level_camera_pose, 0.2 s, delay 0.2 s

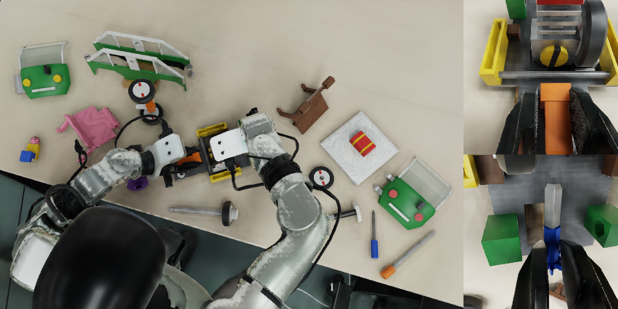R 52 893 309, 4 98 21, -29 -19 94, 12. L -74 901 277, 83 50 26, 29 1 -96, 22. Camera 928, 0 95 30, 100 0 0
R513723327504598521471481594012 L481725319583550526529501404022

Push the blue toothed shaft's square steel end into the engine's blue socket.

R511723328501595532472469591000 L481725319583550526529501404000
